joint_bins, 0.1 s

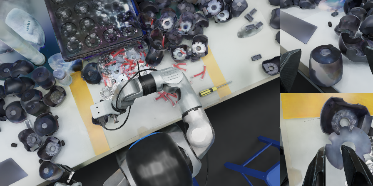R joints -84 -21 63 -1 88 73 -4, 217 71 89, -3 41 -91, 98 -16 -11, 19. L joints 56 14 25 -34 -39 -6 7, 114 360 93, 79 55 -25, 58 -82 2, 81. Camera 102 8 958, 15 -8 -99, -47 -88 0

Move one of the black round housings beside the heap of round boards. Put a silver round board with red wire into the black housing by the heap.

128 128 128 128 127 128 128 20 128 128 128 128 128 128 128 255
